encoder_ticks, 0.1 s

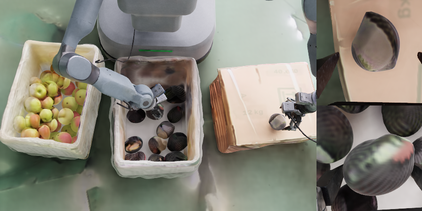R joints 9 74 -100 87 27 -22 -28, 290 4 85, -13 20 -97, 82 57 0, 85. L joints 133 20 -52 -63 -35 -31 53, 380 552 264, 3 -33 -94, -100 0 -4, 100. Camera 933 -4 1924, -34 1 -94, -2 100 2
2146,2885,906,3033,2358,1801,1728,85,3563,2279,1454,1335,1647,1701,2652,100

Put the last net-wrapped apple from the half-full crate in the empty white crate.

2142,2887,906,3027,2355,1805,1728,74,3575,2284,1453,1336,1645,1701,2641,101
